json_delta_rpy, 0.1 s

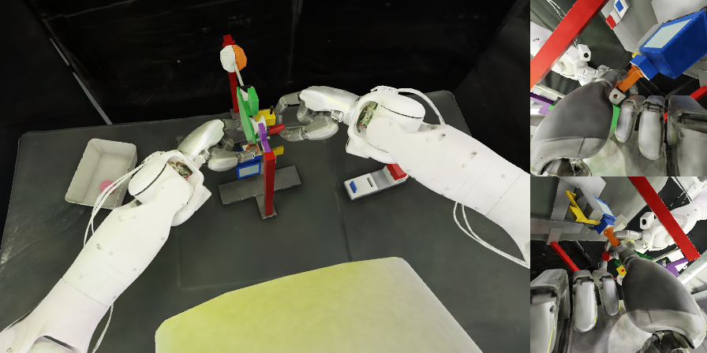R 543 -63 203, -3 74 -67, -100 -4 0, 12, tips -45 -86 194, -43 -105 195, -27 -77 97, -7 -79 92, 11 -86 82. L 535 -5 170, 5 -83 -56, 99 12 -9, 14, tips -44 82 192, -46 104 192, -27 78 98, -6 80 93, 13 86 84. Camera 171 32 800, 41 -7 -91, -17 -99 0

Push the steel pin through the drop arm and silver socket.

{"right": {"position": {"x": 0.4, "y": 1.6, "z": 0.4}, "grip": 0.00}, "left": {"grip": 0.00}}
